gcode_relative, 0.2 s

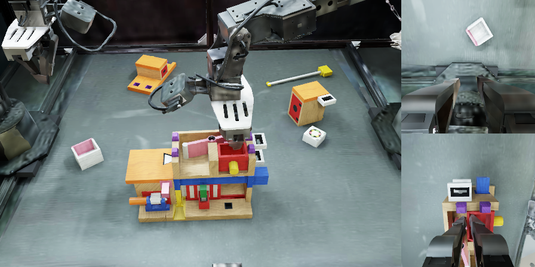R -124 -37 139, -1 -2 -100, -100 -3 1, 3. L -5 318 211, 0 0 -100, -100 0 0, 20. Camera -562 8 586, 72 3 -70, 1 -100 -3

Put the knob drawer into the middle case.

T1 G91 G1 X-0.4 Y0.0 Z0.0 A0.0 B-0.2 C0.0 S15.1
T2 G91 G1 X0.0 Y0.0 Z0.0 A0.0 B0.0 C0.0 S19.9
